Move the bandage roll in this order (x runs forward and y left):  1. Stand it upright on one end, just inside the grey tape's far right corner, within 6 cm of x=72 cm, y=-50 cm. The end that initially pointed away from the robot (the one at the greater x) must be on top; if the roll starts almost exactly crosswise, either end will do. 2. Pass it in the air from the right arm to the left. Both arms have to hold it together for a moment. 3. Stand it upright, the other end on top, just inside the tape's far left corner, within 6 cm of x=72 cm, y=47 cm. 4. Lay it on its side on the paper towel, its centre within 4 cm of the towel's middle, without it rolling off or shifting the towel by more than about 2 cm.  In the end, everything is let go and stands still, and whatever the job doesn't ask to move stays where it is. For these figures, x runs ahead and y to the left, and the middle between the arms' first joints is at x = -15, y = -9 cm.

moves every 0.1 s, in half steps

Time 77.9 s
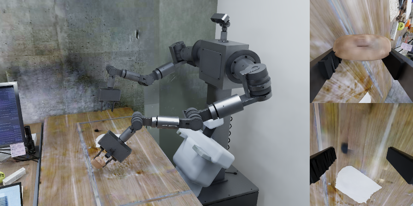C520 R408688728480598497585519549080e485640774 L422700573430572501428430503056e554649592

L477518649560470505490e496506580
L484518654559470500490e498502580
L492518657558472498490e504504582
L499520659557474495490e508504582
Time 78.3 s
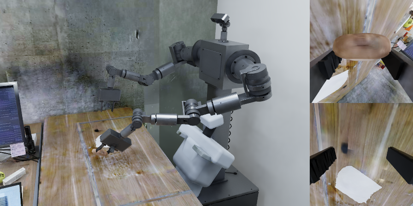C520 R408688728480598497585519549080e485640774 L419704607428567517434440456056e554649609

L506520658556474493490e512502579
L512520653552476491490e513500575
L519518647548480490490e515498569
L524516639545482487490e515496563
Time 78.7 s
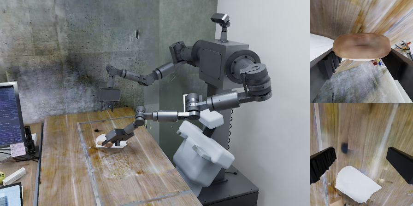C520 R408688728480598497585519549080e485640774 L421708636428563528440464428056e556649624

L524514628541484487490e514494556
L523510613536486488490e514494550
L524508596529490489490e513494541
L521504578522492491490e511496534
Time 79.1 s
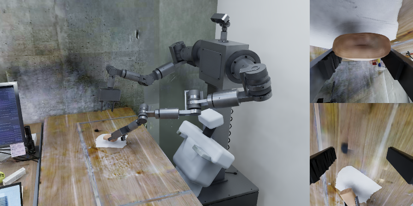C520 R408688728480598497585519549080e485640774 L426710661430561538447491416056e560648635

L516504555515494493490e507496522
L508502531510498497490e504498512
L502502511e501498504
hold
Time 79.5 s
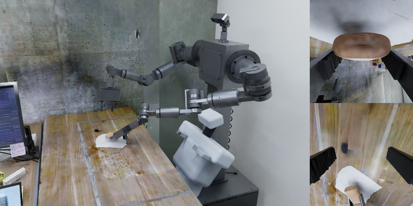C520 R408688728480598497585519549080e485640774 L429711669431560541449500414056e561647638

hold
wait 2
L502510501499498497506
L502522501
L500520500
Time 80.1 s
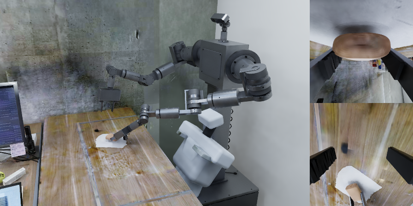C520 R408688728480598497585519549080e485640774 L429713669431561540449500414056e560648637

L501514498
L501510498
L500508500
L500504500500500500540
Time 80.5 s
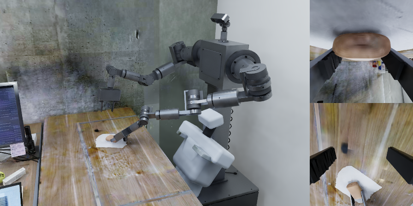C520 R408688728480598497585519549080e485640774 L429716669432561540449500414068e560648636

L500502500500500500540
L500500500500500500516
hold
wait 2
L506490496
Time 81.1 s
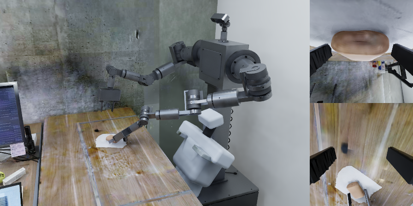C520 R408688728480598497585519549080e485640774 L429716669431561540450500414096e560648636

L511480493
L511478493
L510478495
L511478493
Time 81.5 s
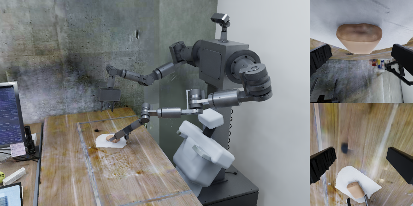C520 R408688728480598497585519549080e485640774 L431710667431561540450500414096e564650641

L511478493e519522501
L515480493
L516482491
L516484491
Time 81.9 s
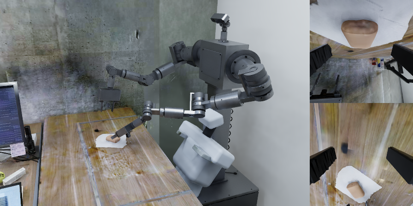C520 R408688728480598497585519549080e485640774 L434706666431561540449500414096e567654641

L514486492
L514486492
L516482491
L516482491
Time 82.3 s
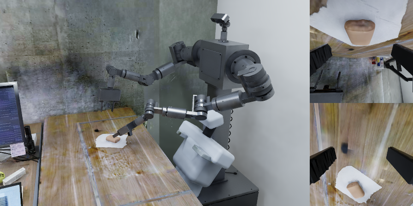C520 R408688728480598497585519549080e485640774 L438702663431561540449500414096e571657641

L513486494
L505494498
Le503506492
hold
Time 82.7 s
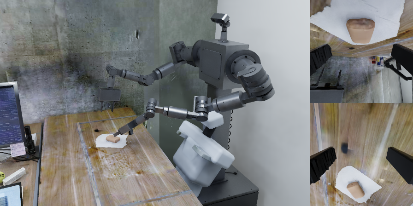C520 R408688728480598497585519549080e485640774 L439700663431561540449500414096e572659641

hold
hold
hold
hold
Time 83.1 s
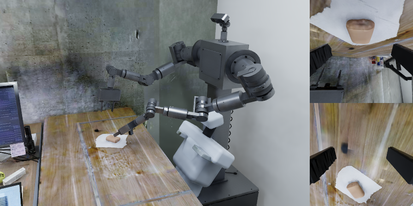C520 R408688728480598497585519549080e485640774 L439701663431561540449500414096e572659640

hold
hold
hold
hold
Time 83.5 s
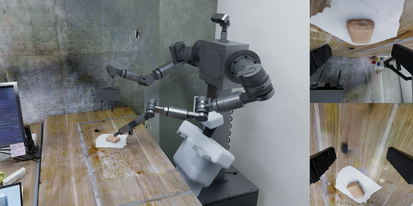C520 R408688728480598497585519549080e485640774 L439701663431561540449500414096e572659640

hold
hold
hold
hold
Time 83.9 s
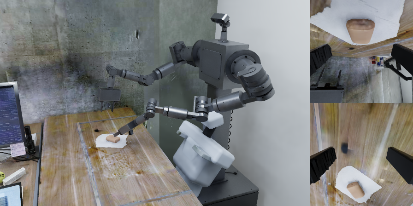C520 R408688728480598497585519549080e485640774 L439701663431561540449500414096e572659640

done
